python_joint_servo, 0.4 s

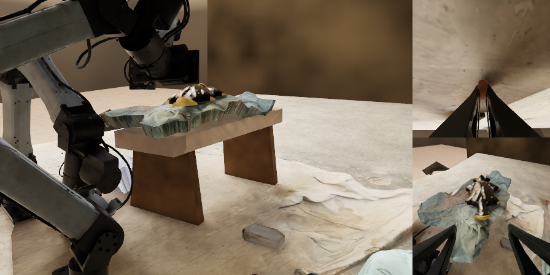R joints -6 49 70 -56 -36 -28, 233 -160 350, 73 52 -45, 62 -78 9, 87. L joints -77 104 62 -61 4 -11, 48 -16 25, -12 20 -97, -91 -42 3, 13. Camera -189 -745 415, 64 73 -24, 75 -66 0
right.servo_j([-0.099, 0.847, 1.228, -0.977, -0.627, -0.488])
right.gripper.move(0.087)
left.servo_j([-1.337, 1.818, 1.090, -1.061, 0.070, -0.185])
left.gripper.move(0.013)

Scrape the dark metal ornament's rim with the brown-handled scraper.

right.servo_j([-0.099, 0.847, 1.228, -0.977, -0.626, -0.488])
right.gripper.move(0.088)
left.servo_j([-1.346, 1.838, 1.069, -1.095, 0.065, -0.179])
left.gripper.move(0.000)
